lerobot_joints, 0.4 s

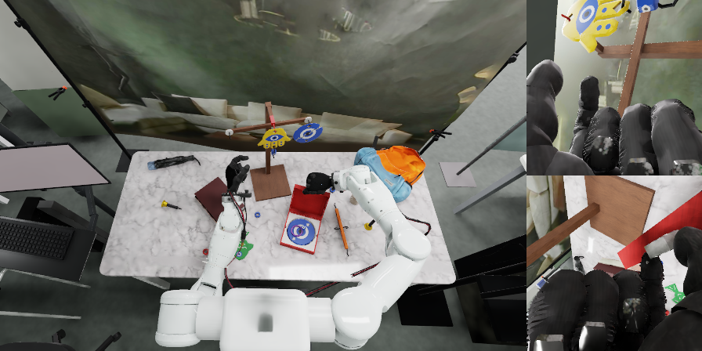R joints -15 -40 -1 -67 -88 -38 -53, 514 -199 202, 11 -3 -99, -26 -97 0, 20, tips -20 -150 180, -16 -169 173, -14 -128 91, -2 -131 77, 6 -133 70. L joints 82 -88 -74 -91 -4 -22 18, 536 79 405, 13 -62 77, 98 18 -3, 23, tips -32 148 194, -15 167 190, -29 126 96, -17 127 82, -2 122 75. Camera -26 -5 1291, 49 2 -87, 1 -100 -1
{"right_j1.pos": -14.6, "right_j2.pos": -39.6, "right_j3.pos": -1.3, "right_j4.pos": -66.9, "right_j5.pos": -88.4, "right_j6.pos": -37.9, "right_j7.pos": -52.9, "right_grip.pos": 21, "right_thumb_x.pos": -19.7, "right_thumb_y.pos": -149.8, "right_thumb_z.pos": 180.1, "right_index_x.pos": -15.9, "right_index_y.pos": -168.9, "right_index_z.pos": 173.2, "right_middle_x.pos": -13.6, "right_middle_y.pos": -127.5, "right_middle_z.pos": 90.8, "right_ring_x.pos": -2.1, "right_ring_y.pos": -131.0, "right_ring_z.pos": 76.9, "right_little_x.pos": 6.1, "right_little_y.pos": -132.6, "right_little_z.pos": 70.4, "left_j1.pos": 81.9, "left_j2.pos": -87.5, "left_j3.pos": -74.1, "left_j4.pos": -90.9, "left_j5.pos": -4.0, "left_j6.pos": -21.9, "left_j7.pos": 17.5, "left_grip.pos": 24, "left_thumb_x.pos": -32.1, "left_thumb_y.pos": 148.2, "left_thumb_z.pos": 194.2, "left_index_x.pos": -14.6, "left_index_y.pos": 167.4, "left_index_z.pos": 190.5, "left_middle_x.pos": -28.9, "left_middle_y.pos": 126.1, "left_middle_z.pos": 96.3, "left_ring_x.pos": -17.1, "left_ring_y.pos": 126.8, "left_ring_z.pos": 81.6, "left_little_x.pos": -2.1, "left_little_y.pos": 122.1, "left_little_z.pos": 74.8}

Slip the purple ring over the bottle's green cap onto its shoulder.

{"right_j1.pos": -14.4, "right_j2.pos": -39.6, "right_j3.pos": -1.2, "right_j4.pos": -66.9, "right_j5.pos": -88.4, "right_j6.pos": -37.9, "right_j7.pos": -52.9, "right_grip.pos": 31, "right_thumb_x.pos": -23.4, "right_thumb_y.pos": -147.2, "right_thumb_z.pos": 181.4, "right_index_x.pos": -17.8, "right_index_y.pos": -172.5, "right_index_z.pos": 175.1, "right_middle_x.pos": -13.6, "right_middle_y.pos": -127.5, "right_middle_z.pos": 90.8, "right_ring_x.pos": -2.1, "right_ring_y.pos": -131.0, "right_ring_z.pos": 77.0, "right_little_x.pos": 6.1, "right_little_y.pos": -132.6, "right_little_z.pos": 70.4, "left_j1.pos": 81.9, "left_j2.pos": -87.5, "left_j3.pos": -74.1, "left_j4.pos": -90.9, "left_j5.pos": -4.0, "left_j6.pos": -21.9, "left_j7.pos": 17.5, "left_grip.pos": 27, "left_thumb_x.pos": -31.7, "left_thumb_y.pos": 148.3, "left_thumb_z.pos": 194.2, "left_index_x.pos": -14.2, "left_index_y.pos": 166.6, "left_index_z.pos": 190.0, "left_middle_x.pos": -28.9, "left_middle_y.pos": 126.1, "left_middle_z.pos": 96.3, "left_ring_x.pos": -17.1, "left_ring_y.pos": 126.8, "left_ring_z.pos": 81.6, "left_little_x.pos": -2.1, "left_little_y.pos": 122.1, "left_little_z.pos": 74.8}
